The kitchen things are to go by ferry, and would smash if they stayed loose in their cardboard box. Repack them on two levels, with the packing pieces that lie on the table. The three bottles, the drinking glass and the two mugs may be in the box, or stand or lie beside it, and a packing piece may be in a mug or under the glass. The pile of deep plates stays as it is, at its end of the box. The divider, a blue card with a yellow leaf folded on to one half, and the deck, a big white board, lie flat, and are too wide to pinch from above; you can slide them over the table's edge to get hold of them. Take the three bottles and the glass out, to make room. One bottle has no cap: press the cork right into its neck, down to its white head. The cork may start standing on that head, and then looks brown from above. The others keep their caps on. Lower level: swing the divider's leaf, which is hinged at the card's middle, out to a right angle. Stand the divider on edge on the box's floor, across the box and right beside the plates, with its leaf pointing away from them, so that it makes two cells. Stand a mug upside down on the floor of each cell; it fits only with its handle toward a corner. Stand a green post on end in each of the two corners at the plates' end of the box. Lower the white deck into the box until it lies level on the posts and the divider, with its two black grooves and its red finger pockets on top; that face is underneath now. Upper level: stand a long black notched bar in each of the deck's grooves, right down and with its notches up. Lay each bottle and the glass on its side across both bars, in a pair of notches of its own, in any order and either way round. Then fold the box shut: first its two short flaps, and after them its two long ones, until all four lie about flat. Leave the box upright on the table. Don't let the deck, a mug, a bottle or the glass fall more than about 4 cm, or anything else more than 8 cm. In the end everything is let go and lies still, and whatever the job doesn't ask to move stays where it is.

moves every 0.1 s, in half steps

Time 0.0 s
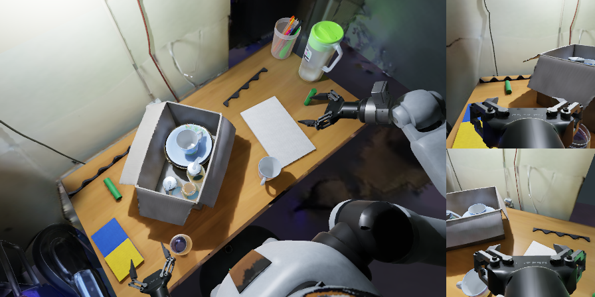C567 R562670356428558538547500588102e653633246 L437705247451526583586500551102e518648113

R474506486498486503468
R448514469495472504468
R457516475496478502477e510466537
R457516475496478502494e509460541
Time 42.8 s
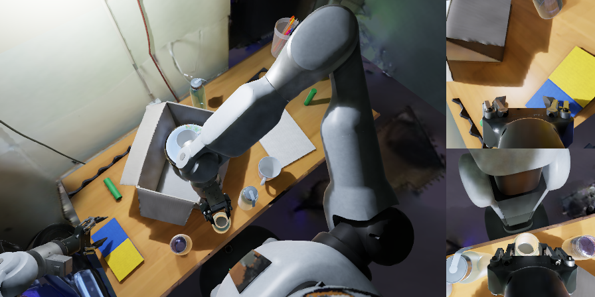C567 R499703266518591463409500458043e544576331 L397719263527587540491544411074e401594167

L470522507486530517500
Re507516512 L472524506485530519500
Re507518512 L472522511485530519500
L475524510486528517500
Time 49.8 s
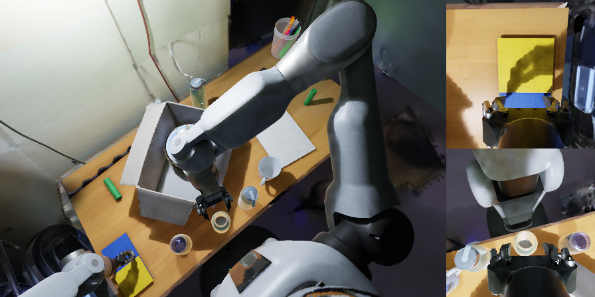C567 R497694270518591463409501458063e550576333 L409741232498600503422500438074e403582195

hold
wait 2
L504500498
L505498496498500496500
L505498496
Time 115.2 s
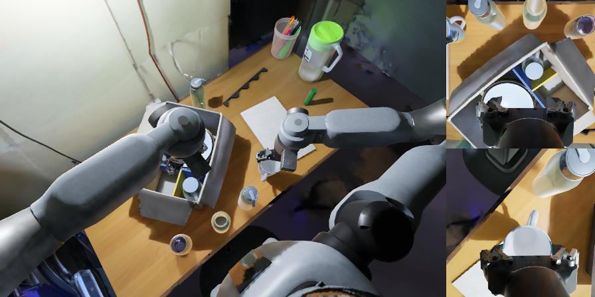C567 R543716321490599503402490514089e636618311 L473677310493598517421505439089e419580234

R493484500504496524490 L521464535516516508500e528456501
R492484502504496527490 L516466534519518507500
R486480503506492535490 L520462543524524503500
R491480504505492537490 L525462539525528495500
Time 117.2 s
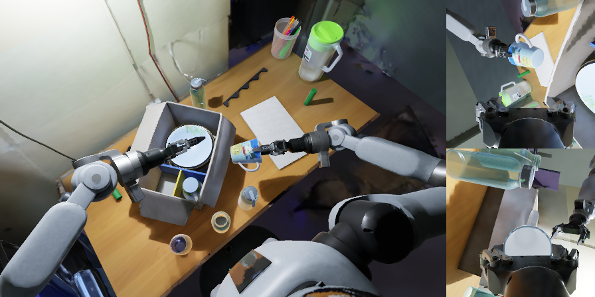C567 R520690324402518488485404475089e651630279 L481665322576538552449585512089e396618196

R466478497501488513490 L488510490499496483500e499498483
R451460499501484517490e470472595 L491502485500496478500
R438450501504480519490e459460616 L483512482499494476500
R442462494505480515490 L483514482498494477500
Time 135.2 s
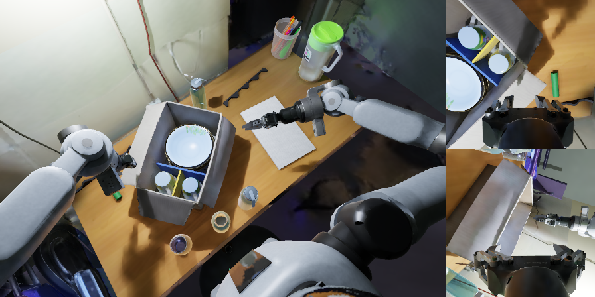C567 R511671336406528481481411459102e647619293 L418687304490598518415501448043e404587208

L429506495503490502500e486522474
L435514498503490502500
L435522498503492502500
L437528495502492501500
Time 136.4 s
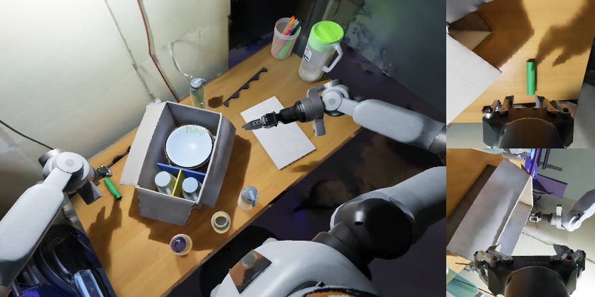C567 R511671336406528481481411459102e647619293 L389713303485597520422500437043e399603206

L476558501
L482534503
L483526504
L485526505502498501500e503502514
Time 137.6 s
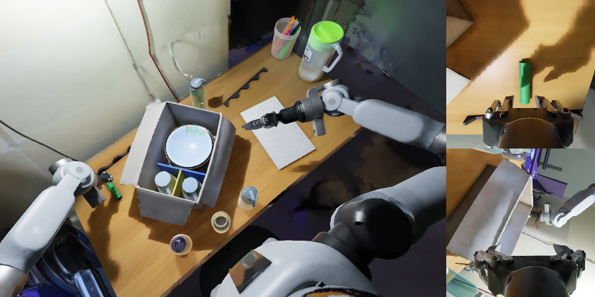C567 R511671336406528481481411459102e647619293 L383729303484597519423500436043e399610210

L495504504e504490509
L495496504
L496494507
L497496505
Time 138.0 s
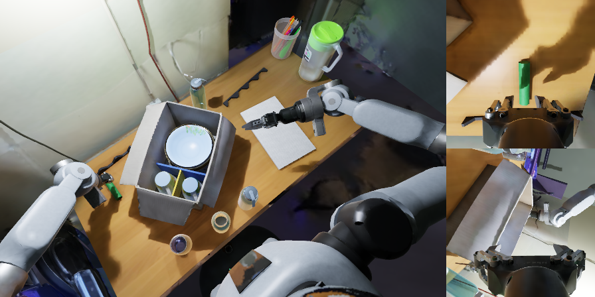C567 R511671336406528481481411459102e647619293 L383730303483597519423500436043e400609212

L497496505
L497496505
L497496505
L498496503
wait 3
L495518504
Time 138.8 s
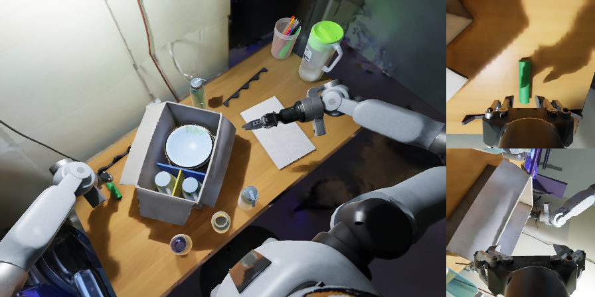C567 R511671336406528481481411459102e647619293 L383730304483596520424500435043e400609212

L490534508
L488540504498498499500
L490522501
L492518502
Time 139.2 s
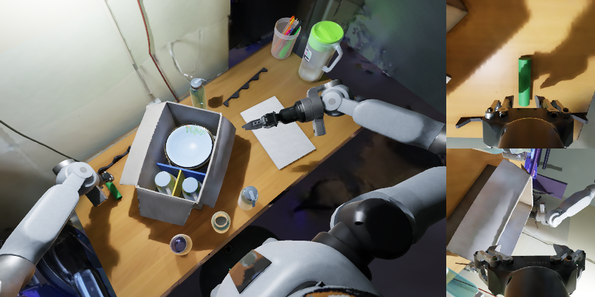C567 R511671336406528481481411459102e647619293 L381735305483597520424500435043e401612215

L496520502
L497522501
L497518501
L497516501
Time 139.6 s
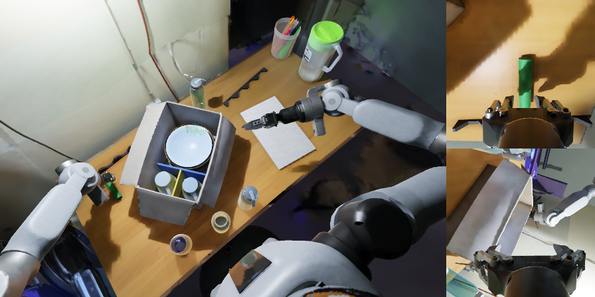C567 R511671336406528481481411459102e647619293 L380739306484597520424501435043e401614217

L497518501
L494518501e506500516
L496514500e506496513
L496504500
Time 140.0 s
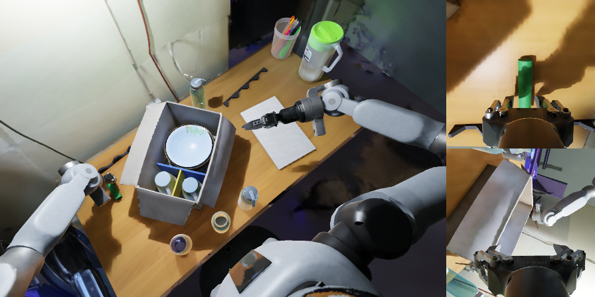C567 R511671336406528481481411459102e647619293 L380742306484597520424500435043e402615219

hold
hold
hold
hold
L500500500500500500460
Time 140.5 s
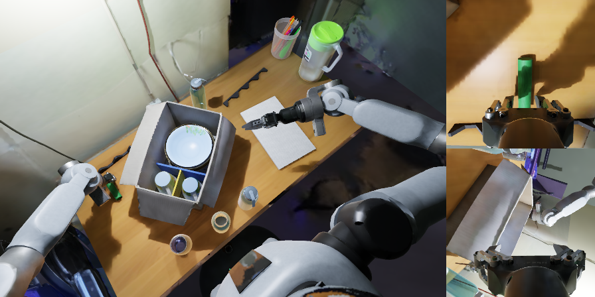C567 R511671336406528481481411459102e647619293 L380742306484597520424500435037e402615219

L500500500500500500460
L500500500500500500470
L500500500500500500476
L500500500500500500476
L500500500500500500476
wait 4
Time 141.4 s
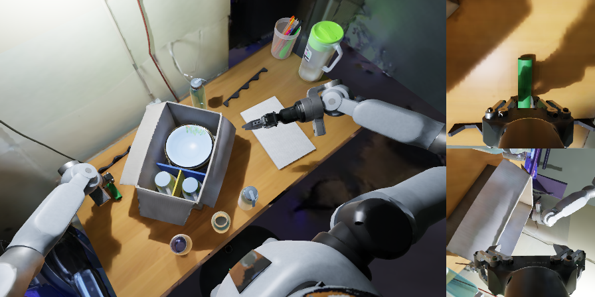C567 R511671336406528481481411459102e647619293 L380742306484597520424500435025e402615219

R489494502503504499460 L499470502
R475488505506508502460 L498440503
R471482505508510503460 L497424508
R483488501504506500476 L502452504
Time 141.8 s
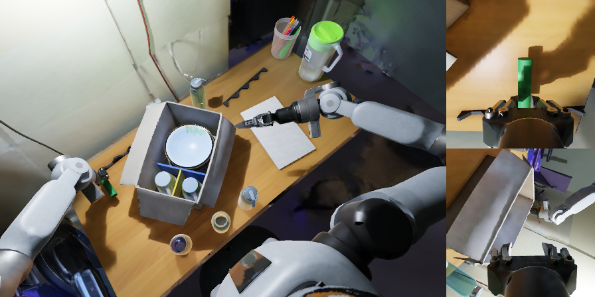C567 R507669337405529487479412458061e647619293 L379732307483597520424500435025e401609217

R483486501504506500488 L500456512501500498490
R476484508506510502500 L493448519502498497490
R471480505508510503500 L484430532
R481488500504506500500 L485454519
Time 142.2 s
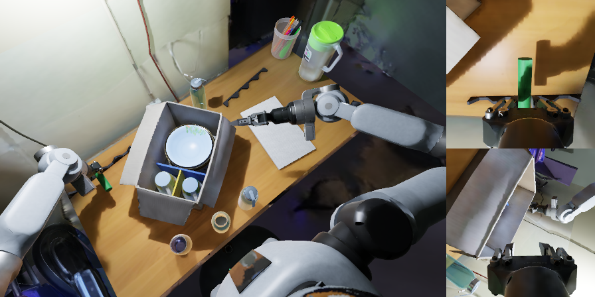C567 R502667339404529495477414456049e647619293 L377720311484596521425502434025e402604217

R481486500504506500500 L502458523503496495490
R475484505506510502500 L516452527502490489490
R470480502506510502500 L515434540504490490490e513470518
R479488499504504500500 L509456527502494497490
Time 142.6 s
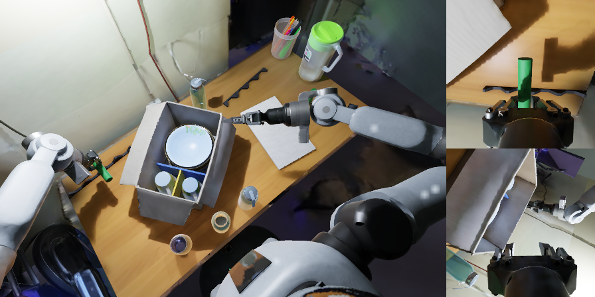C567 R498665340404528502474415454049e647620294 L381710317489597522429508430025e404600219

R481486500506504502500 L514466519502492494490
R477484507506510502500 L534464522501486487490
R470482502506510502500 L539448535503484488490
R479486499504506500500 L523462527504490493490
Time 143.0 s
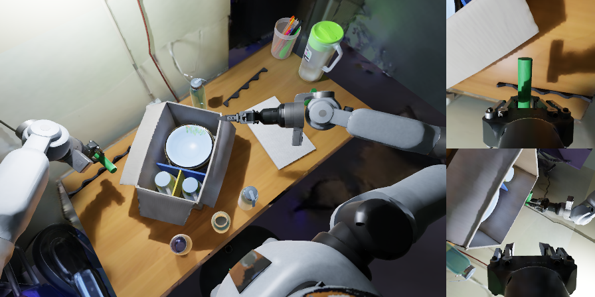C567 R494662341404528509471417453049e646620295 L387703321495597522437514424025e405597221

R479488499504506500500 L526470522503490492490
R475484505506508502500 L543466522501484487490
R471482501506508502500 L551454535502484485490
R481488500504506500500 L531468522502490489490
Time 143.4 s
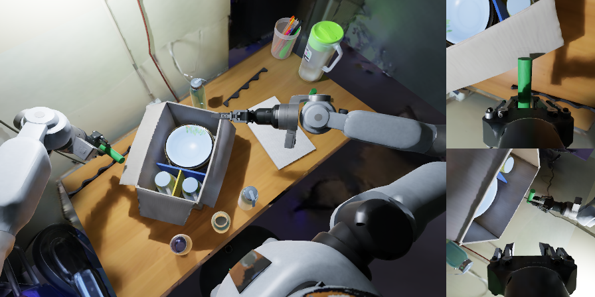C567 R489660343405527516469419451049e645619299 L396696327502597524447521418025e407595224

R481488497504506500500 L528472520504490490490
R475486505506510502500 L540466523501484487490
R471482501506508502500 L552456531502482485490
R481490497 L533470523504490490490e500506504
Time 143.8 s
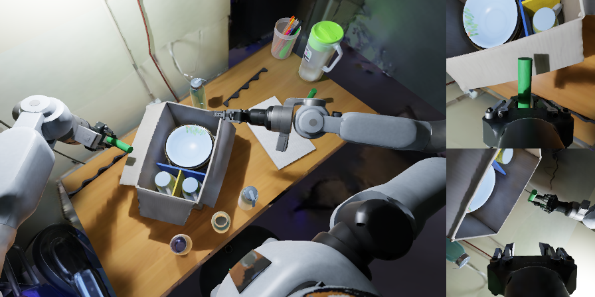C567 R485657344406526523466420450049e643619302 L404690332508596526458527413025e408594226

R479488499504506500500 L531472518504490490490e497510501
R477486507506510502500 L545468522502484485490
R471482498506508502500 L555460528504482483490
R481490500504506500500 L535474520503490492490
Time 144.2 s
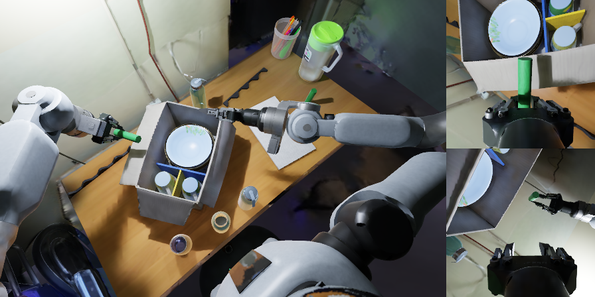C567 R481655345408524530463422450049e639618307 L412683337514595529470532410025e408594227

R478488498504504500500 L531472518503490492490
R475488505506510499500 L547466523502484485490
R470484502507510500500 L557456529505482484490
R481486497506504502500 L532474516503490492490
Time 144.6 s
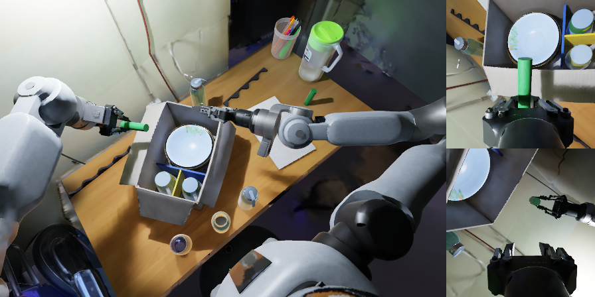C567 R476652346410523537460424449049e633617315 L421676342518592534484537408025e409593228

R479486499504504500500 L535474515503490492490e497508501
R475484505506510502500 L547466523504482486490e497508501
R468480501508510503500 L558460525508482484490
R468484501506510502500 L553462525507482485490
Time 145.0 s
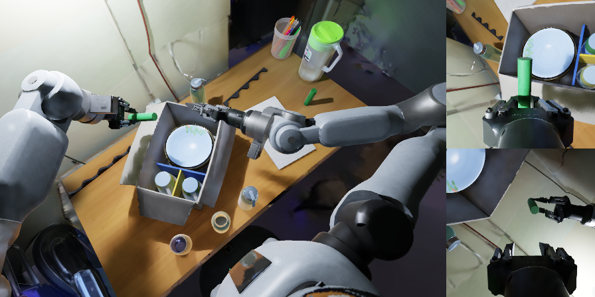C567 R471649348413520545457426449049e626616322 L430669346522589540500541409025e409593228

R468484501507508500500 L555458526507482485490
R469484499507508500500 L550460525506484487490
R481488500504506500500 L535476513504492493490
R484490499502504501500 L526482512503492495490
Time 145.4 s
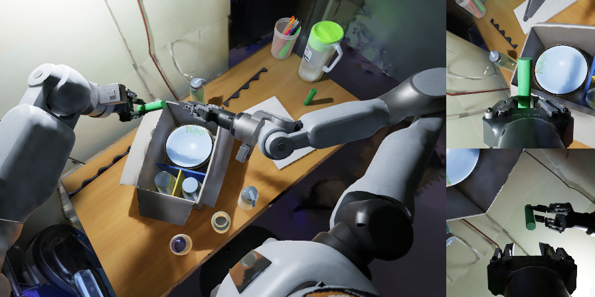C567 R467647348416519550454427449049e618614329 L438663351524586545513543411025e410592228

R485490505503504502500 L526480512503490492490
R485488502504504500500 L527478513504492493490e499510502
R490494505 L524482511503494495490e497510501
R489490502502502501500e484510511 L520490506502496494490
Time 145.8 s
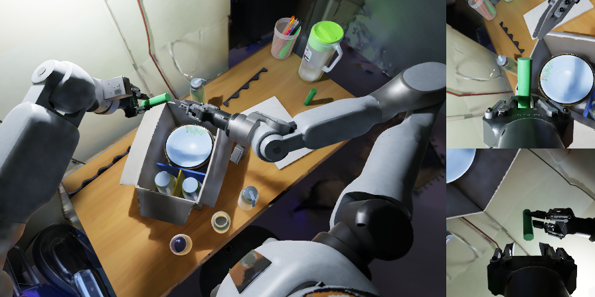C567 R464646349417518553453428449049e613614332 L442659353525584548520544413025e410593228

R492492505503504502500e487514509 L514492504
R494498501 L514494504501498498490
R494500501 L513494506502496497490
R495498504501502498500 L512492503
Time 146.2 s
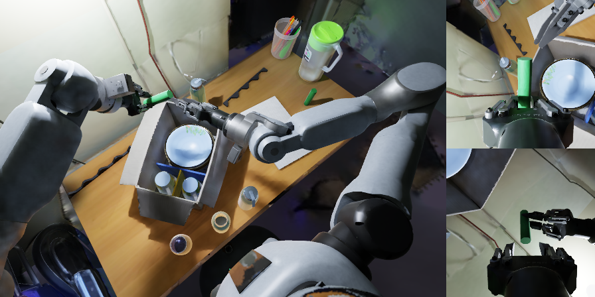C567 R463645349418517554452429449049e611615333 L444657354525583550523545414025e410593229

R496498502 L512494503501498498490
R494494501502502501500 L511494505501496498490
R498494503 L511494502
L507496500
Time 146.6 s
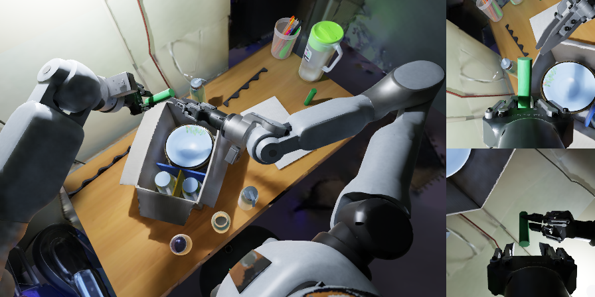C567 R462645349418516555452429449049e609615334 L445657355525583550526545414025e410593229

Re500510500 L503498499
Re500510500
L502498501
L502498501
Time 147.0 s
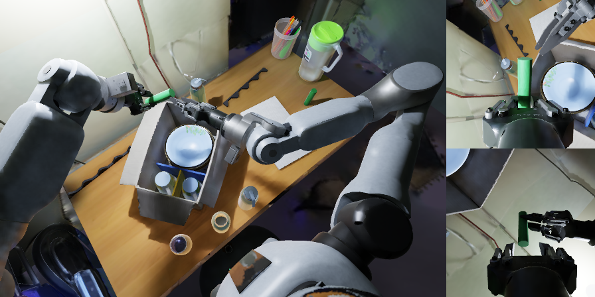C567 R462644349418516555452429449049e609616334 L445657355525583550525545414025e410593229

hold
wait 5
R490506508
R482510517
R475508517
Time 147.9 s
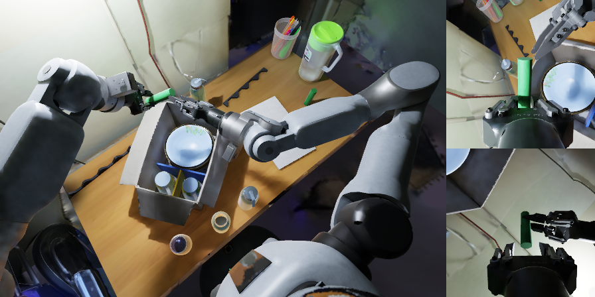C567 R460646352418516555451429449049e608616335 L446656355525583551525545414025e410593229

R476506515
R478502512
R482502510
R484502506
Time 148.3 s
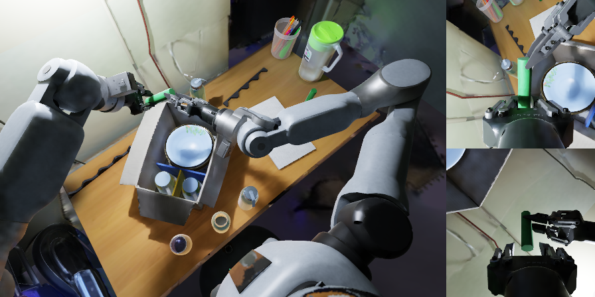C567 R457646354419516556451429449049e604616337 L446656355525583551525545414025e410593229

R486502503
R489502502
R489502502
R488502504
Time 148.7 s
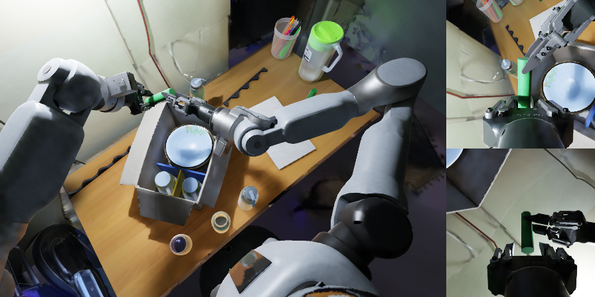C567 R455647356419516556451429449049e602617338 L446656355525583551525545414025e410593229

R488500504
R493500500
hold
hold
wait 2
